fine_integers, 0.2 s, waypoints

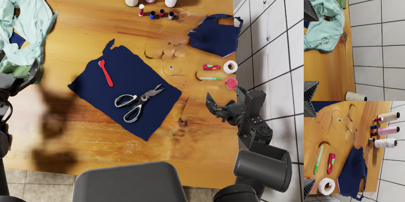R 368 -342 120, 78 19 -60, 23 -97 0, 108. L 487 346 135, 94 -23 -26, -24 -97 -2, 108. Camera 166 -4 880, 20 -11 -97, -2 -99 10
36762,-34183,11996,-26968,-3134,-13517,10800,48726,34600,13532,23767,-3032,18191,10800

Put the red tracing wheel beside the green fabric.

36762,-34183,11996,-26968,-3134,-13517,10800,49024,34266,13369,23759,-2861,18207,10800
